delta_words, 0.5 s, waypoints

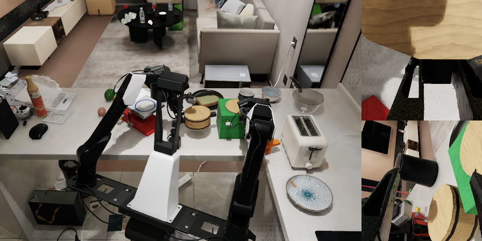R 265 758 1044, -13 16 98, 36 93 -10, 57. L -3 910 1113, 30 95 -2, 26 -10 -96, 22. Camera 1003, -1 63 77, 100 1 0

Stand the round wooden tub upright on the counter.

R left 5 down 8 away 10 tipaway 1 tipleft 3 close 2 L right 11 up 47 near 19 tipnear 22 ccw 11 tipright 22 close 22
